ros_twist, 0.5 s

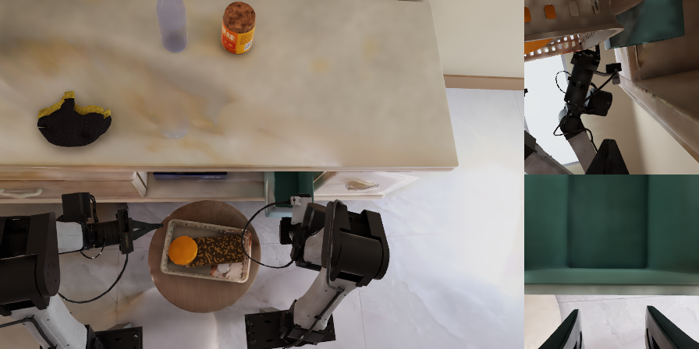R 265 -282 135, 47 -2 -88, -4 -100 0, 40. L 263 78 250, 11 -97 -23, 98 7 16, 0. Camera 129 -26 1211, 25 -16 -96, -9 -99 14

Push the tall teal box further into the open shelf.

right_twist: {linear: {x: 0.101, y: -0.013, z: 0.001}, angular: {x: -0.05, y: -0.48, z: -0.01}}
right_gripper: {position: 0.040}
left_twist: {linear: {x: 0.000, y: 0.000, z: 0.000}, angular: {x: 0.00, y: 0.00, z: 0.00}}
left_gripper: {position: 0.000}
